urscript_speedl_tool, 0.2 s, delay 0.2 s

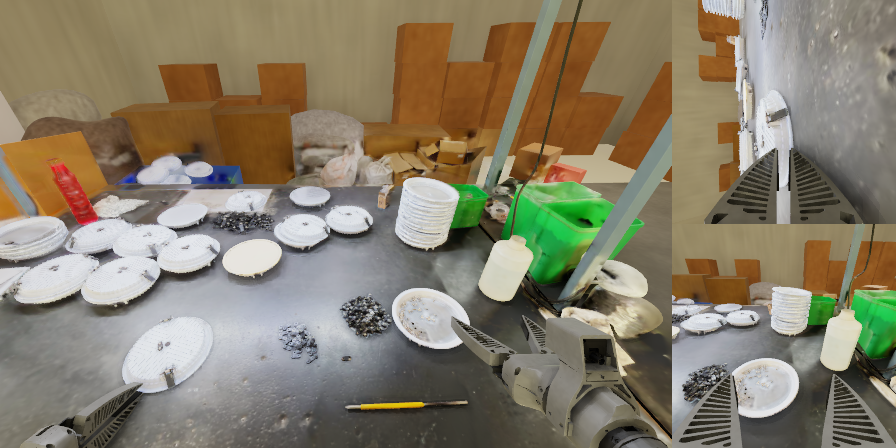R 283 428 327, -1 39 92, 100 0 1, 119. L -405 567 273, 12 37 92, -5 93 -37, 14. Base. Camera 586, 0 54 84, 100 1 0

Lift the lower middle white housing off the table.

speedl(in_tool([0.000, 0.000, 0.000, 0.00, 0.00, 0.00]), a=5) # right
rq_move(2) # right
speedl(in_tool([-0.011, -0.067, -0.057, 0.02, -0.01, 0.02]), a=5) # left
rq_move(206) # left
set_base([0.000, 0.000, 0.00])
